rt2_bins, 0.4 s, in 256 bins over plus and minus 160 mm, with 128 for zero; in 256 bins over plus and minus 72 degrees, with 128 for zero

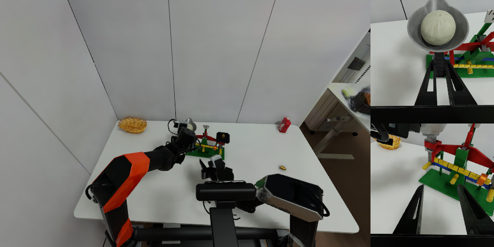R 284 7 128, 89 43 -15, 43 -90 -1, 43. L 370 103 171, 87 -11 -48, -12 -99 1, 13. Camera -125 74 773, 70 4 -71, 5 -100 -1

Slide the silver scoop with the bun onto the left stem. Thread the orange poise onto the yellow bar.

0 128 128 128 128 128 128 127 129 128 127 128 127 128 160
